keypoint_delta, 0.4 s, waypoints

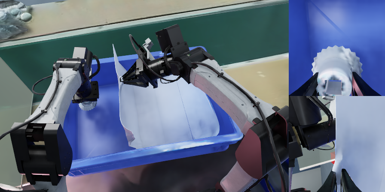R -60 525 375, -89 45 -2, 44 89 6, 9. L -224 694 402, -13 98 16, 98 10 16, 40. Camera 788, 0 86 51, 100 0 0

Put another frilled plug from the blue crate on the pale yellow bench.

R498501500504509500496493499 L500420491496495518505498519
